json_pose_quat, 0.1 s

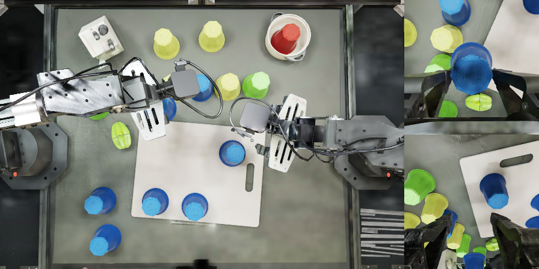R 43 -141 168, 9 33 -94, -96 29 1, 54. L 103 99 183, 7 -18 -98, -95 -31 -1, 50. Camera 2 1 850, 5 -1 -100, 0 -100 1
{"right": {"position": [0.043, -0.141, 0.168], "rotation": [0.138, -0.586, 0.791, 0.108], "gripper": 0.054}, "left": {"position": [0.103, 0.099, 0.183], "rotation": [0.053, 0.807, -0.583, 0.080], "gripper": 0.050}}

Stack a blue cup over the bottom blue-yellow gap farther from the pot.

{"right": {"position": [0.029, -0.132, 0.159], "rotation": [0.141, -0.599, 0.780, 0.112]}, "left": {"position": [0.121, 0.089, 0.184], "rotation": [0.060, 0.811, -0.576, 0.084], "gripper": 0.036}}
